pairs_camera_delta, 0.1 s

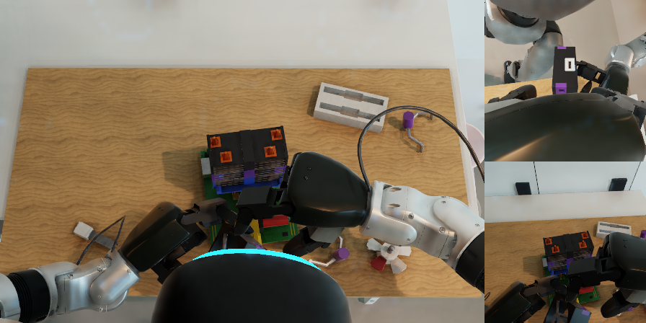R 25 88 709, -59 65 48, -80 -39 -45, 59, tips -32 47 137, -34 116 128, -56 40 57. L -15 122 755, 89 42 20, 44 -90 -6, 75, tips 10 40 133, 9 128 136, 43 42 57. Camera 859, -1 -38 -92

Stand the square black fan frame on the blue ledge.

R: position x=-4 y=+4 z=+3 rotation rx=-0.1 ry=+0.0 rz=+0.1 grip=+6 thumb thumb_x=+0 thumb_y=+1 thumb_z=+0 index index_x=+0 index_y=+0 index_z=+0 middle middle_x=+0 middle_y=+0 middle_z=+0 | L: position x=+0 y=+0 z=+0 grip=-45 thumb thumb_x=+0 thumb_y=+0 thumb_z=+0 index index_x=+0 index_y=+0 index_z=+0
